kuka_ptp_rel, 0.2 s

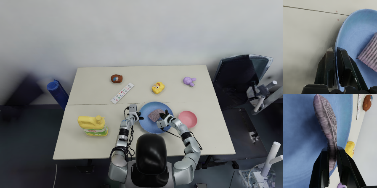R joints -55 -37 41 34 -39 -18 24, 411 -84 58, 62 49 -61, 51 33 79, 10. L joints -54 10 0 40 -33 43 0, 429 69 31, 69 -35 -64, -12 -92 37, 4. Camera -103 40 1098, 55 2 -84, 5 -100 1

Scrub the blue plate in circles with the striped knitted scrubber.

R: PTP_REL {A1 -0.41, A2 0.68, A3 0.13, A4 0.02, A5 -0.07, A6 0.66, A7 0.39}
R: GRIP(0.0)
L: GRIP(0.0)
